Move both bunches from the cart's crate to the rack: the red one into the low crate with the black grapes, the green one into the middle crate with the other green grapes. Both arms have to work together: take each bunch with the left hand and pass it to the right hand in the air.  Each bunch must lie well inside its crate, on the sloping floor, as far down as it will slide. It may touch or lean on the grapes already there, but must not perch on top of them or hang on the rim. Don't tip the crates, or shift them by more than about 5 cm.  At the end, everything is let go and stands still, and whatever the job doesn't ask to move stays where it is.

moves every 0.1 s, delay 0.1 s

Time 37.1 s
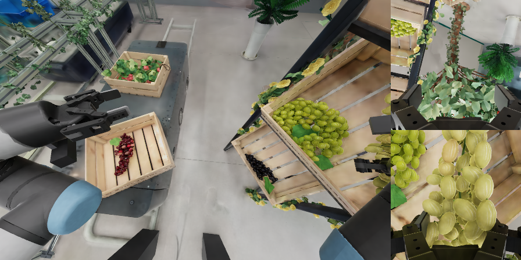C564 R609555258581558509558423474059 L458550298580520557440523577085

R519512500514517498490
R519513500515518498490
R520513499515518497490
R518512499514517497490
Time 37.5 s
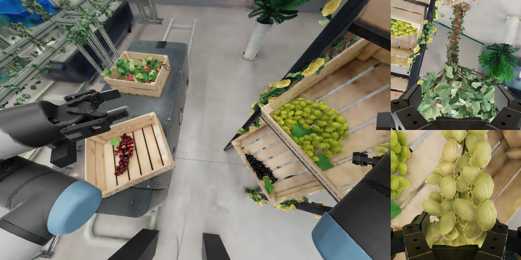C564 R613558258583556504552426457059 L458550298580520557440523577085

R518513499514517497490
R519513499515517496490
R517513499514516496490
R518513498515516496490
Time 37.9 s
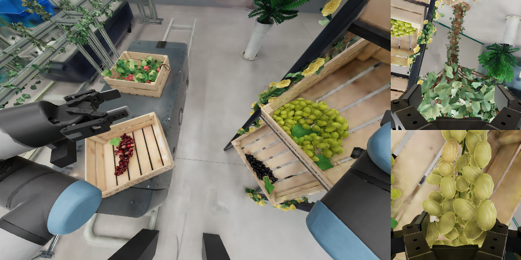C564 R617561257585553498542431441059 L458550298580520557440523577085

R518514498516517495490
R516513498514515496490
R517513498515516495490
R518514497516517494490
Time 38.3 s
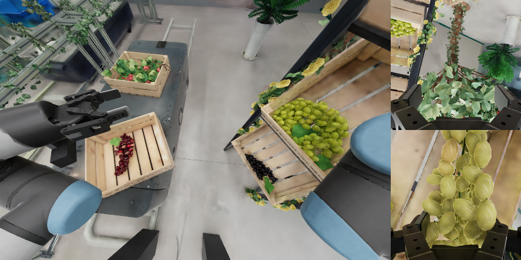C564 R621564257586551494531438428059 L458550298580520557440523577085

R516513498514515495490
R517514497515516494490
R517514497516516494490
R515513497514514494490
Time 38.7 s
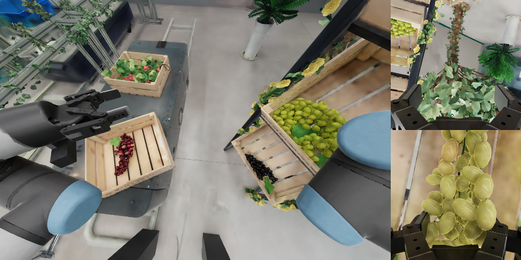C564 R625567256587548488518446418059 L458550298580520557440523577085

R514514499510511495490
R512515501507507497490
R510514502504504498490
R508512502
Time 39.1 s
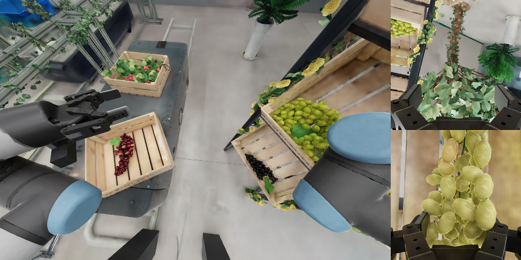C564 R629570256588546484508454411059 L458550298580520557440523577085

R506509502501501500526
R504506501500500500526
R503505501500500500526
R502503501500500500526
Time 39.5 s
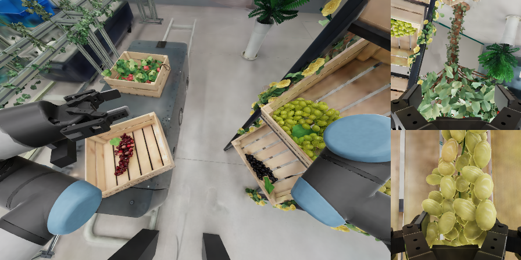C564 R630572256588545484507455411062 L458550298580520557440523577085

R501503501500500500520
R501503500500500500505
R500503500
R500502500
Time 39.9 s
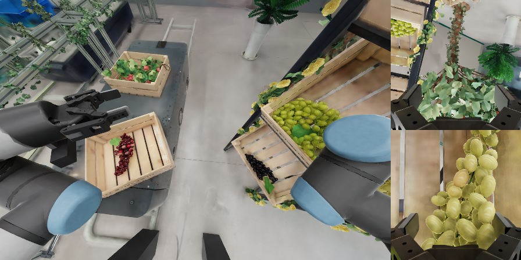C564 R630572256588545484506455411085 L458550298580520557440523577085

hold
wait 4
R494498501
R489495502
R484492503
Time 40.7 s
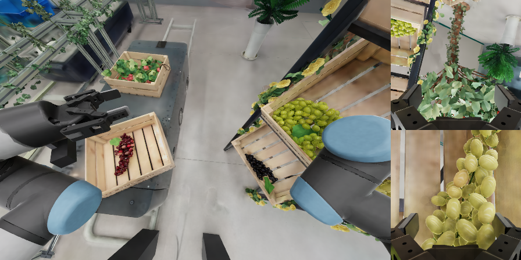C564 R630573256588545484506455411085 L458550298580520557440523577085

R480488503
R478486504
R477484504
R477483505
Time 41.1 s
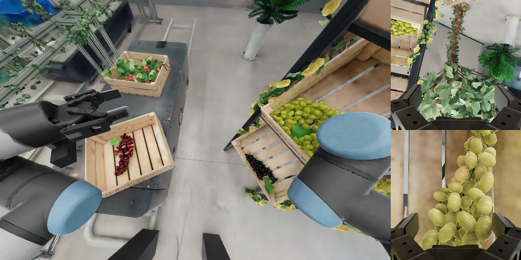C564 R626572257587546483507455411085 L458550298580520557440523577085

R477483505
R481485504
R486492506506498497500
R490500508512496494500
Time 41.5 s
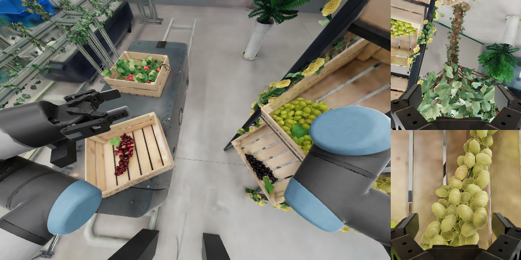C564 R621569258587546483507455411085 L458550298580520557440523577085

R493503508513496494500
R493507507518494491500
R492510506520493490500
R489510503522492488500
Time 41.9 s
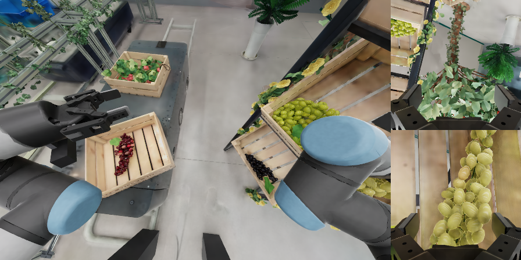C564 R620570259590542491507464407085 L458550298580520557440523577085

R487509500523492487500
R488506499519493489500
R488504496517494490500
R488502495514495492500
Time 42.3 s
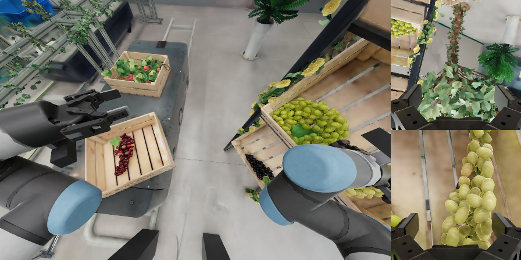C564 R618572260594534503510480403085 L458550298580520557440523577085

R489501494512495492500
R489501493511496493500
R490501494510496494500
R492500495508497495500
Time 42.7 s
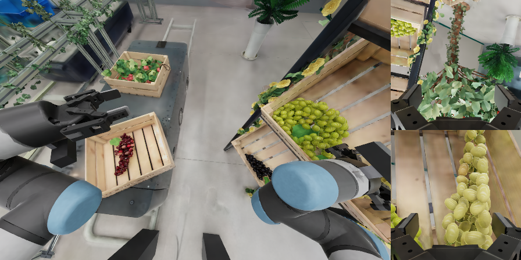C564 R615573258596527510513490401085 L458550298580520557440523577085

R493500496506498496500
R493499496505498496500
R493499496505498497500
R493499496504498497500
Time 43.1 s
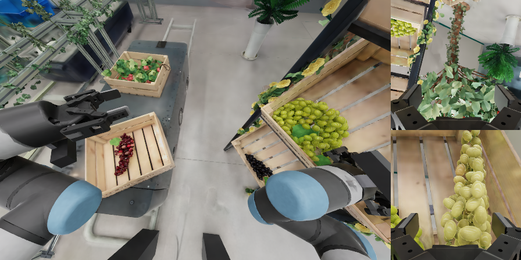C564 R614573257597522513515495401085 L458550298580520557440523577085

R494499497504498497500
R494499497504498497500
R495499498504498498500
R495499498503499498500
